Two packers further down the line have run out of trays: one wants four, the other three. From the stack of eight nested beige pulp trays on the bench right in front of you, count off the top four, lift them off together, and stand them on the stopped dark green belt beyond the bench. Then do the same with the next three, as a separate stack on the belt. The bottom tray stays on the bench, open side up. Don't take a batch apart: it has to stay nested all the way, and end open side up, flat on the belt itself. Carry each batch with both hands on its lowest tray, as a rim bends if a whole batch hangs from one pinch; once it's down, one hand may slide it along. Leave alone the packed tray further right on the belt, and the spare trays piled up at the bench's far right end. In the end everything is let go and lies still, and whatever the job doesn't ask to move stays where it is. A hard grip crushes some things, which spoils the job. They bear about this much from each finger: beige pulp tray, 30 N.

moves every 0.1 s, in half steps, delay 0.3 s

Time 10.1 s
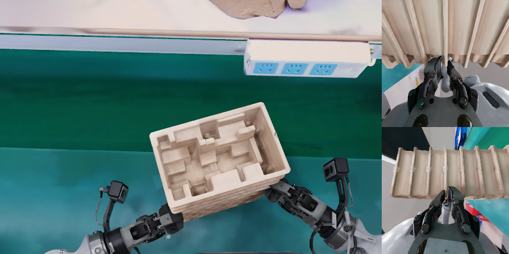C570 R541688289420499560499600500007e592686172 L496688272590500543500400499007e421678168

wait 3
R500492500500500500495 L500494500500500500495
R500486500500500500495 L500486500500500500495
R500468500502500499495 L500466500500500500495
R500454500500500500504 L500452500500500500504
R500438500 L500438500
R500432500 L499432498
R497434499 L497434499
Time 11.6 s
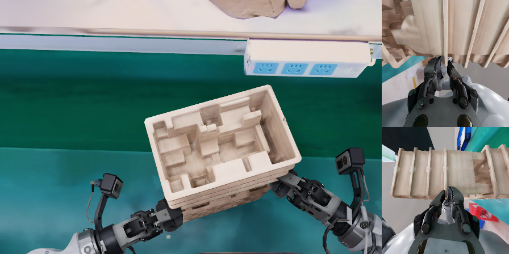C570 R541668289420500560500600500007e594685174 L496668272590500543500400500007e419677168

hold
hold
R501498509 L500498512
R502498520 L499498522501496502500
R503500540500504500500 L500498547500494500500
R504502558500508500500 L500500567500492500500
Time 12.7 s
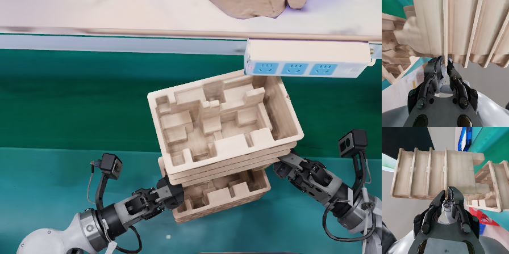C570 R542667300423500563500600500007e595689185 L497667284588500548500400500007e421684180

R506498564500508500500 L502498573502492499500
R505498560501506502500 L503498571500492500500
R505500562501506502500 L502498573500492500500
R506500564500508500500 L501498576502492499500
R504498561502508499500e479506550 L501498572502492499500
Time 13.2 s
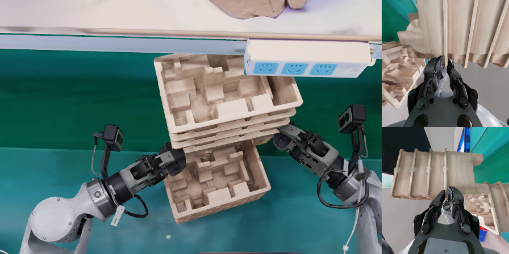C570 R543667315427500568500600500007e594691197 L497667302584500554500400500007e425688195

R504506561503506501500e478506548 L503506571501492502500
R505514562499506503500 L501512572501492502500
R503514556498506501500 L501514564500494500500
R503522552500506500500 L500524563500494500500e528502539
R503534552501506502500 L500534563500492500500e529500536
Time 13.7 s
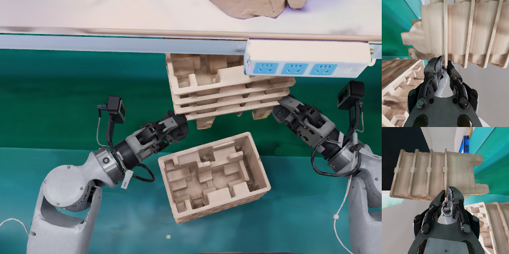C570 R545668329431500572500600501007e591692208 L498668318581500558500400500007e429690207

R502538546500506500500 L499534554499492498500
R499546538 L499544545
R501558532500504500500 L500556539500496500500
R500554523 L501552530
R498558513 L500554516
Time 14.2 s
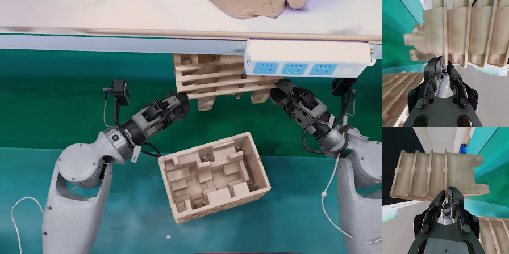C570 R546675342434499575500600501007e588691216 L498676333578499562500400499007e434690217

R498566508 L500562507
R498568504 L499566505
R498568501 L499566503
R498570501e479504503 L499568503
R498568501e478504506 L498566501
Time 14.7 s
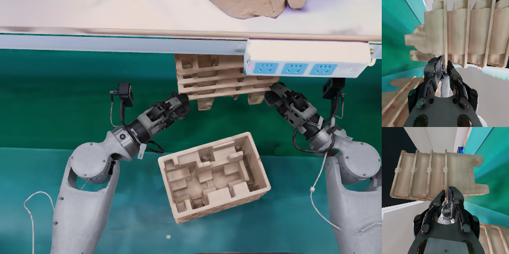C570 R546690346436499576500600501007e586692219 L498690338577499564500400499007e436690220

R498566501 L499564503
R500570500 L501568502
R498568501 L500566500e519498512
R498568501 L498566501
R498566501 L499564503
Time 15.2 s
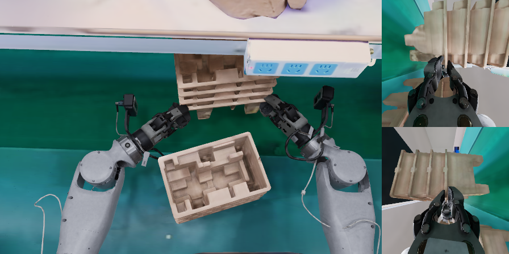C570 R546708346436499576500600502007e582692221 L499709338577499564500400499007e438690222

R498564501 L499560503
R497538502 L499536503
R497530502 L499528503
R498530501 L499528503
R498532501 L498530501
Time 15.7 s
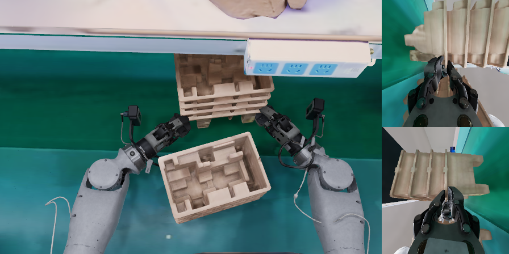C570 R546722346436499576500600501007e580691225 L499723338577500564500400500007e441688227

R498524501 L499522503
R498520501 L499518503
R498516501 L499514503
R498510501 L498508501
R498508501 L498506501
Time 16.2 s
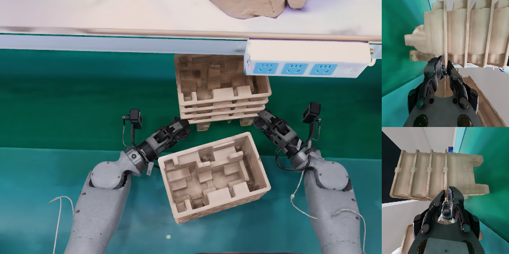C570 R546730346436499577500600501007e579689230 L499730338577500564500400499007e442687232

R498510501 L498510501
R498514501 L501512502
R498514501 L501512502
R498508501 L499506503
R497504499
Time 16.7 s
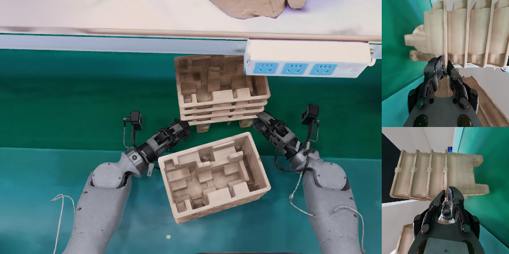C570 R546732346436499576500600501007e578688232 L499732338577500564500400500007e443686234

R497502499
R497502499
R496504498
R496504498
R497502499
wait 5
R499502498498500501490 L499500498500498500515
L499500498500498500515
L502500499500500500510
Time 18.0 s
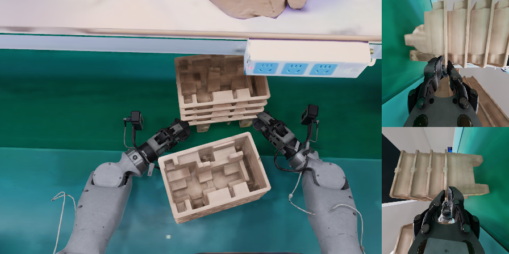C570 R546733346436499577500600501007e578688234 L499733338577500564500400499007e444685236

L501494502
L501496502
hold
hold
R507500500502502499494 L495500496
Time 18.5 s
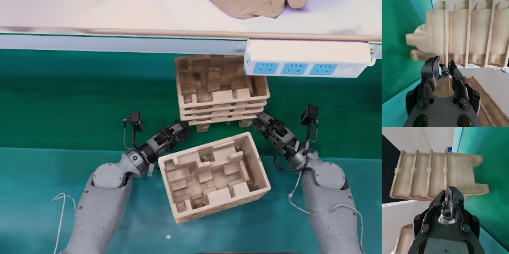C570 R546733346436499577500600501007e578688234 L498734338577500564500400500020e444685236

R517498501501506497494 L490500492
R544496507501514497494 L474500476
R570494512502520496494 L460498464
R584496515502524496494 L451500453
R581496515501524497494 L448498447
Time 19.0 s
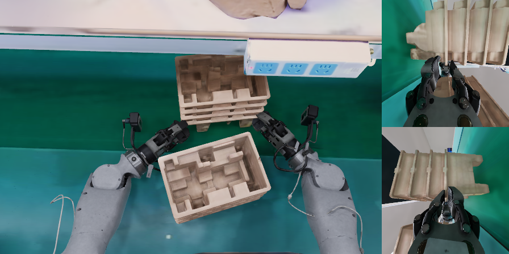C570 R547733346438500578500600500007e578688232 L497733337577500564500400500020e442686233

R571494514502522499494 L452496451
R570494512502522499494 L454496450
R573496513502522499494 L454494446
R575494513502522499494 L452496443
R575494513502522499494 L454494442500498500500
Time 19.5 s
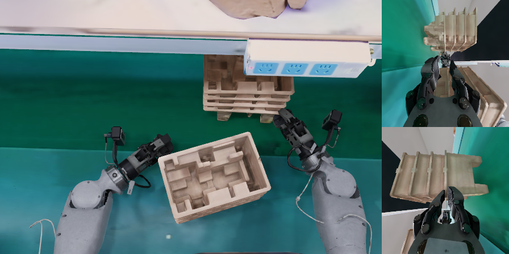C570 R564733349453500588502600500007e581690228 L485732325577500564500400500020e435690218

R575494513502522499494 L455492441
R575494513502522499494 L457494439
R576496515502524499494 L460494437
R578496514502524499494 L466492434498498501500e492490432
R575496513500522500494 L467492433e497488432
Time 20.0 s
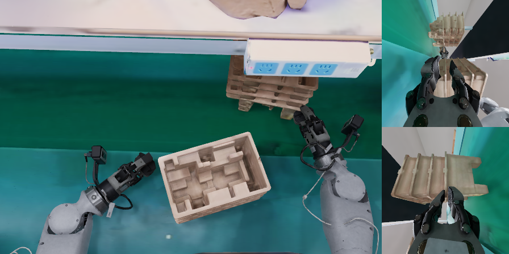C570 R580733352470500595502600500007e582690227 L474730311576499565500400499020e428690202

R578496514500522500494 L472490433500496500500
R580498513501524502494 L480488431
R579498511500524504494 L483488429
R551498507499514503494 L493488430
R525498504500506500494 L504488428500498500500
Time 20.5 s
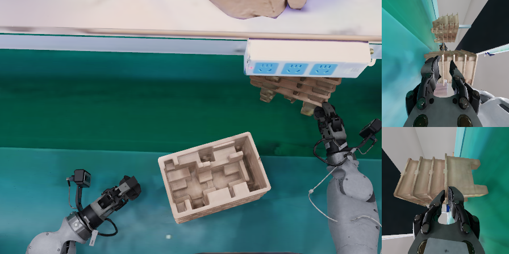C570 R596733355489500599501600501007e584688229 L466727295575499566500400499020e426687186

R514496501 L507486430
R513498502 L519488435497496499500
R513498502 L531488439
R512498500 L533488443500496500500
R509498499 L521492464
